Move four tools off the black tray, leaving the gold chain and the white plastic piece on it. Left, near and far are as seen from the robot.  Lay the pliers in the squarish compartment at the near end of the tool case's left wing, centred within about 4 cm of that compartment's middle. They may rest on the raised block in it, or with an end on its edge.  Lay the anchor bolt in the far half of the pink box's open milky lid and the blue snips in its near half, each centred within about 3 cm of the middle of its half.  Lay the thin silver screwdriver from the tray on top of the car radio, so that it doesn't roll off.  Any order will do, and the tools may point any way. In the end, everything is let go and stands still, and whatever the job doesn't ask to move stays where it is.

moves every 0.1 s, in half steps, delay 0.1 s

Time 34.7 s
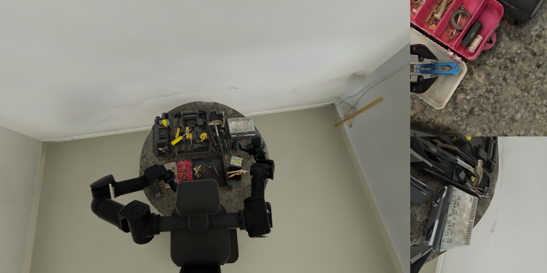C571 R562813350473559576594500533107e560778227 L432844287505600494423500436017e369740253

L501510496498502500520
L501504496498502500520
L500502498500500500517e501508490
L500502500500498500505e501508490
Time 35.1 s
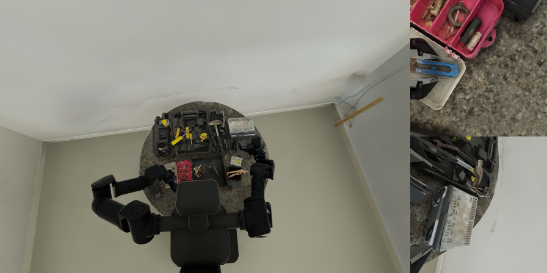C571 R562813350473559576594500533107e560778227 L432845287505600493422500437033e369741253

L499504496
hold
hold
hold
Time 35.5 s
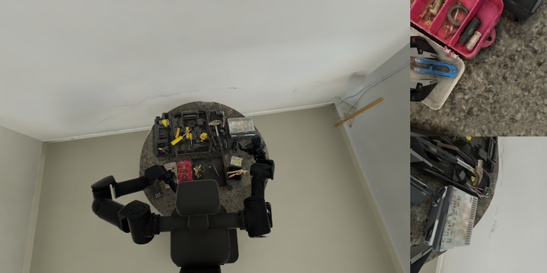C571 R562813350473559576594500533107e560778227 L432846287505600493423500436035e370742252

hold
hold
hold
hold
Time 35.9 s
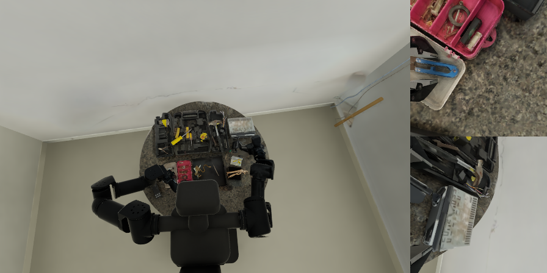C571 R562813350473559576594500533107e560778227 L432846287506600493423500436035e369741252

R481502479494500497500 L498476500
R459502460490498497500 L498452500
R444504450488496496495e512494467 L497440504500500498511
R446508448486496496495e520492468 L495440505502502498511
R449508447487494494481 L487440504502502500520
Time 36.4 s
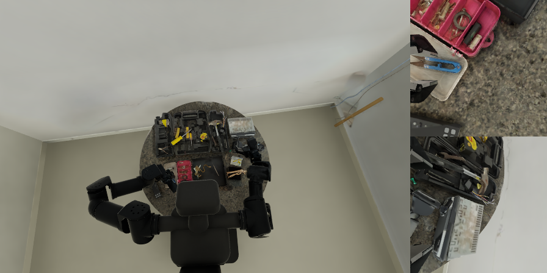C571 R555813343474564572594500533104e560777223 L431837286505600492423499436041e366738250

R446508448488496496484 L485442504502500500514
R446510448488496496474 L475446505502500498521
R444512448486496496483e509494481 L469450504500500498515
R444514448487496494474e510494485 L479470505502500500509
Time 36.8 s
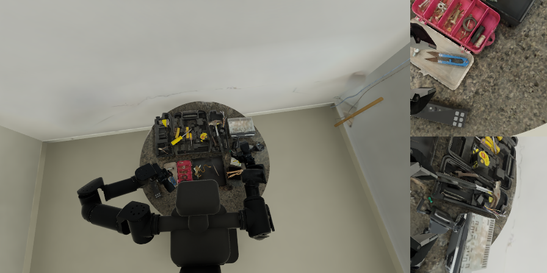C571 R545815333475571565594501535079e561777218 L426827286505600492423499437064e362731247

R448512449489496494483 L495486505
R448516449488496496474 L504496501
R446518448488496496483
R446520450487496494475
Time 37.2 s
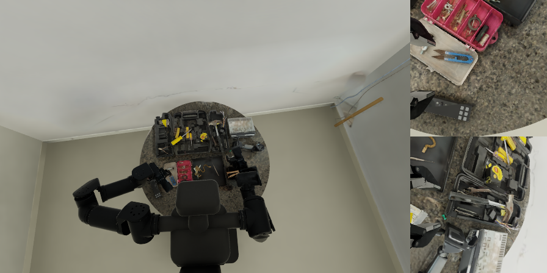C571 R535818323477578558593500537049e560776216 L424824286505600493423499437069e361728245

R446520450486496496483e493500495 L504498501
R446520454488496496479
R450522455489496494487
R450528453488498496492
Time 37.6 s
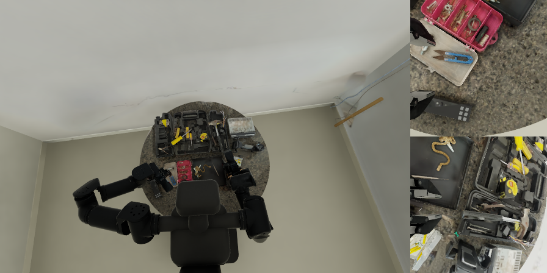C571 R526822313479584551592500539023e558776214 L425824286505600493423499437069e361728245

R450532453488498496500
R470522468492498499500
R473522474492498499500
R477528477492498497500e496502503
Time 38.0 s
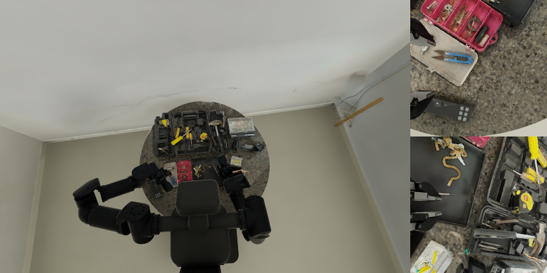C571 R518827306480587545592500540018e554777213 L425824286505600493423499437069e361728245

R471530474492498497500e496502503
R487516488
R491516493496498499500
R493518495
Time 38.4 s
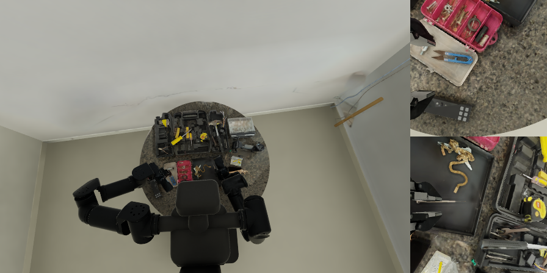C571 R515832302482589541591500541018e553777213 L425824286505600493423499437069e361728245

R491520495498498500500
R493516495
R493516493496500499500
R495514493
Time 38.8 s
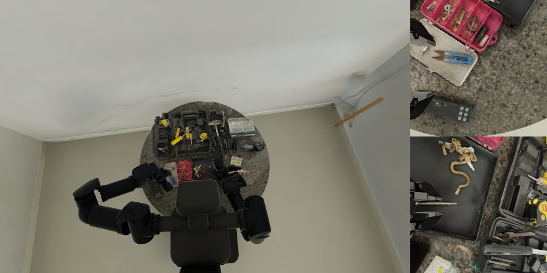C571 R513835301482590540591500542018e553777213 L425824286505600493423499437069e361728245

R495514495
R494514497498500498500e511500508
R497510496e511500508
R504502503
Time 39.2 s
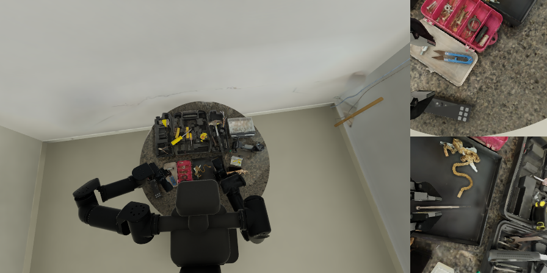C571 R512838300482591538591501541018e553777213 L425824286505600493423499437069e361728245

hold
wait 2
R499520506
R497538510
R495542509
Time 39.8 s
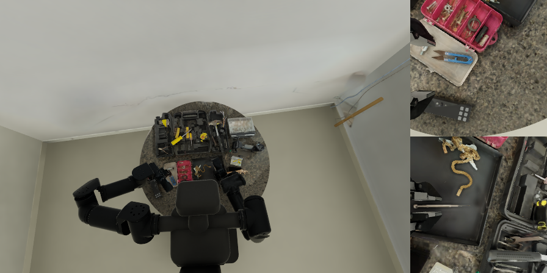C571 R512840301483591539591500541018e553777214 L425824286505600493423499437069e361728245

R492536511
R492524511e512502518
R493516509e516502516
R501508508
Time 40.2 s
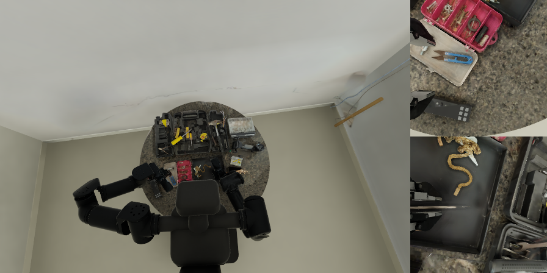C571 R511847303483591538591500541018e554778217 L425824286505600493423499437069e361728245

R499504504
R498500500500500502482
R498500500500500502482
R500500500500500500491
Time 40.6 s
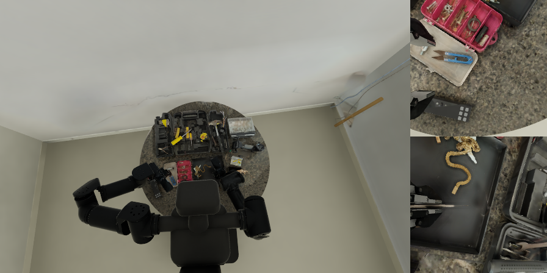C571 R511848304482591538591500541007e555778218 L425824286505600493423499437069e361728245

hold
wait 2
R498488498
R498476498
R501446510509500505496e525494493
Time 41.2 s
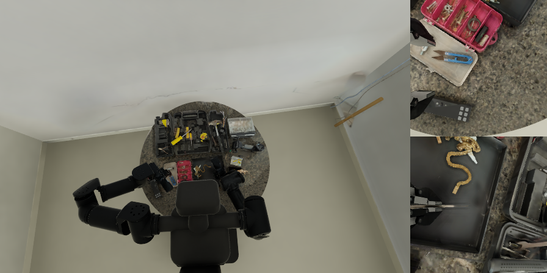C571 R511846304483591538591500542004e555778218 L425824286505600493423499437069e361728245

R504424519519500509496e539490483
R512450516516500504496
R506486501
hold
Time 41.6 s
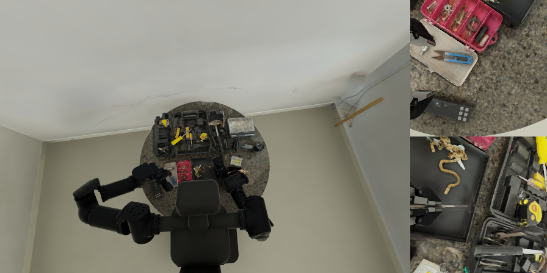C571 R511836306479586546591500542004e560776216 L425824286505600493423499437069e361728245

hold
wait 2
R510478517
R520456533
R531444557506504501496
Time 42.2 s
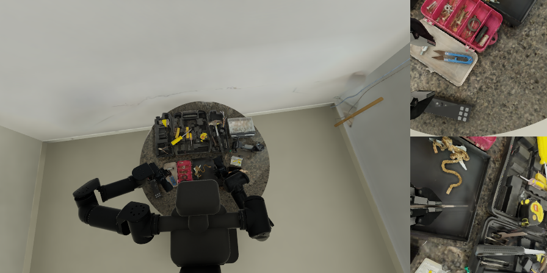C571 R513834307479587544591501542004e560777217 L425824286505600493423499437069e361728245

R532450563508504503496
R534460563510502503496e527498542
R538464564510502503496e537496541
R546472567510502501496
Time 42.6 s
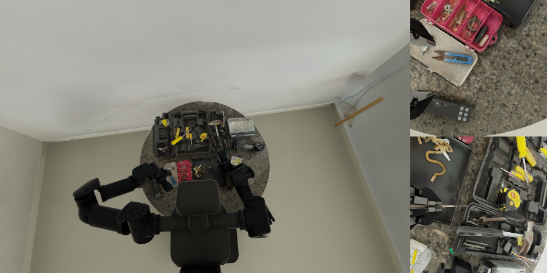C571 R518825317477584548591502541004e563777225 L425824286505600493423499437069e361728245

R545474569510502501496
R544480566510502501496
R543482568510504501496
R544488566506502501496
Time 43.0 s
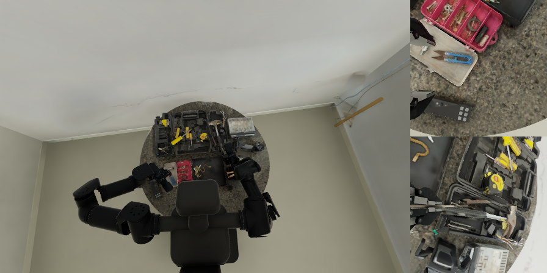C571 R526821330476581554592501540004e569776232 L425824286505600493423499437069e361728245

R542488566
R545490569502502498496
R543490570
R543492568498504498496
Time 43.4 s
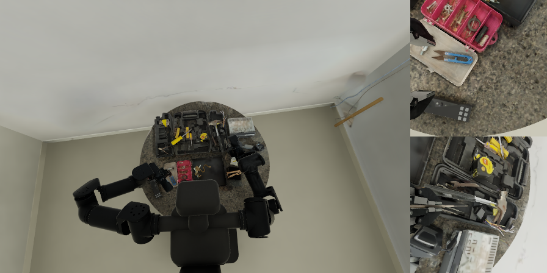C571 R534820342476580555592501539004e573773241 L425824286505600493423499437069e361728245

R543494568494504497496
R539496570492502497496e520470579
R541498570493502495496e522464580
R547498573493502493496
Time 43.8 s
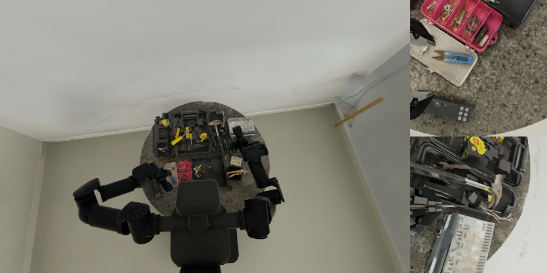C571 R542820354478583551593501537004e575769254 L425824286505600493423499437069e361728245

R541500570491502495496
R541502570491502495496
R541504570493502493496
R541508570495502493496
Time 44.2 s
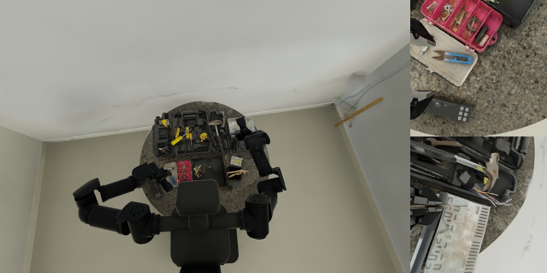C571 R550822367481587545593501536004e576762268 L425824286505600493423499437069e361728245

R539512568495500495496
R525506542
R520508535
R517518537
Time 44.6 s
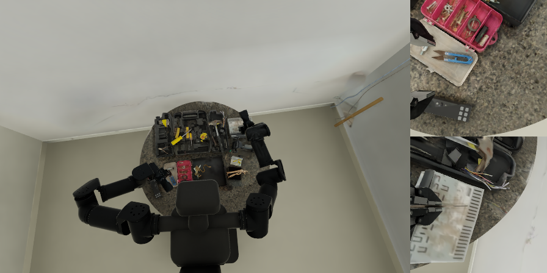C571 R557825377483589543593500536004e575755279 L425824286505600493423499437069e361728245

R522520535498502498496
R511508524
R504508515
R504516513
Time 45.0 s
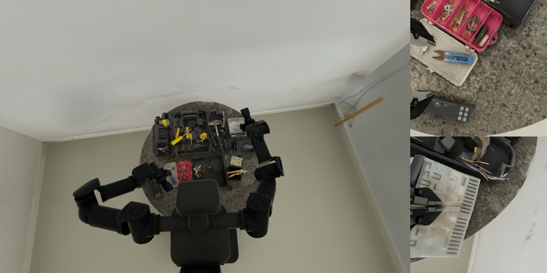C571 R560828382484589542594500535004e572752284 L425824286505600493423499437069e361728245

R505518511
R503514508
R501510508
R501512508
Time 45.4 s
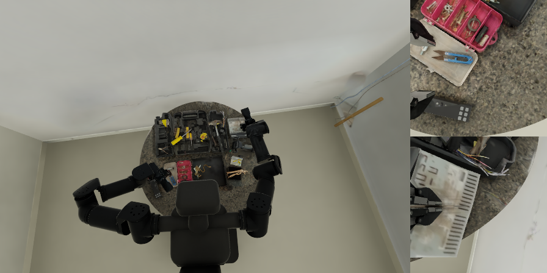C571 R561831384484589542594500535004e569751286 L425824286505600493423499437069e361728245

R501512508
R501510508
R501506506
R499500504500500500514
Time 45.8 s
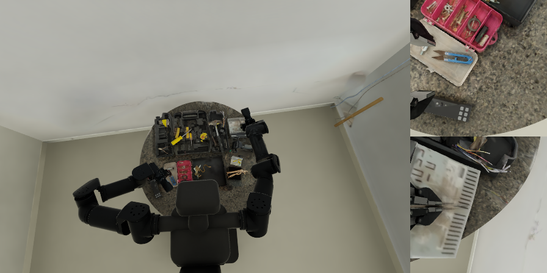C571 R562834385484589543594500535004e567750288 L425824286505600493423499437069e361728245

R498500500500500500514
R498500500500500500512
hold
hold
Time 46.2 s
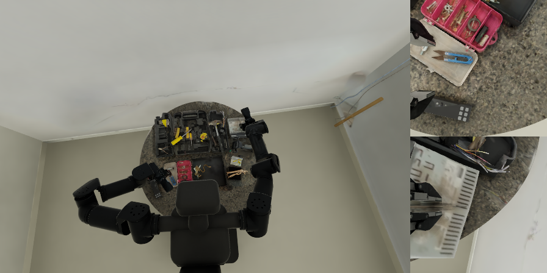C571 R561834385484589543594500535017e567750288 L425824286505600493423499437069e361728245

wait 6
R500478498
R501456496
R503444492502500500515
R506446487500500500515
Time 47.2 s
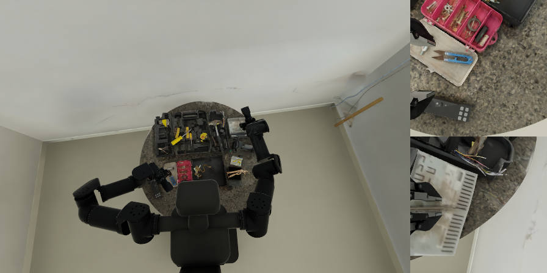C571 R561828384484589542594500535020e570750287 L425824286505600493423499437069e361728245

R505452476500498500529
R504452472502498500521
R505460462502500500532
R506466456500500500522
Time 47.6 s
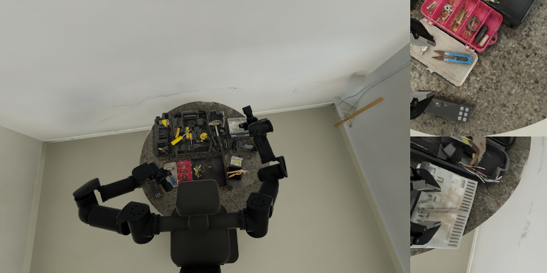C571 R561818380483589542593501536052e576751282 L425824286505600493423499437069e361728245

R504484472500500500513
R503496490
hold
hold
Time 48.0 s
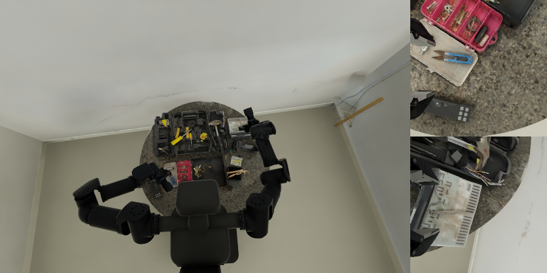C571 R562815375484589542594500535069e580753278 L425824286505600493423499437069e361728245

hold
hold
hold
hold
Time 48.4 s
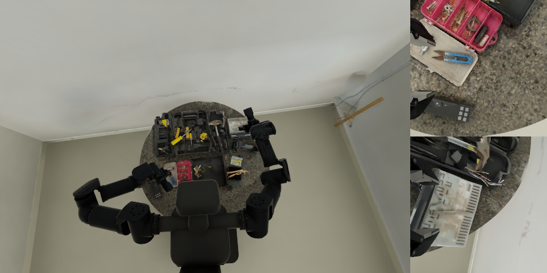C571 R562815375484589542594500535069e580753278 L425824286505600493423499437069e361728245

hold
hold
hold
hold
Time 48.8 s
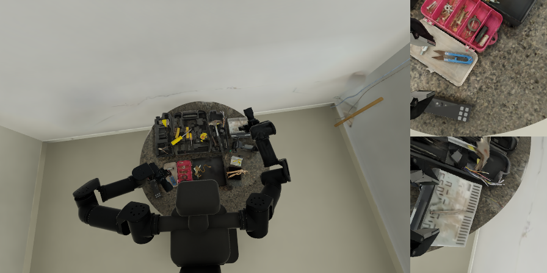C571 R562815375484589542594500535069e580753278 L425824286505600493423499437069e361728245

hold
hold
hold
hold
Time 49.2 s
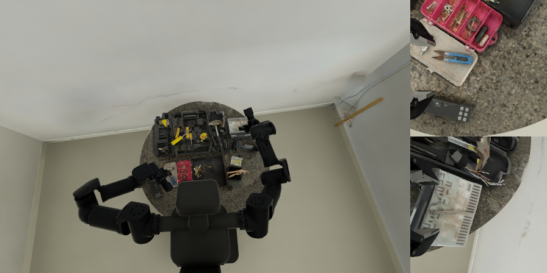C571 R562815375484589542594500535069e580753278 L425824286505600493423499437069e361728245

done
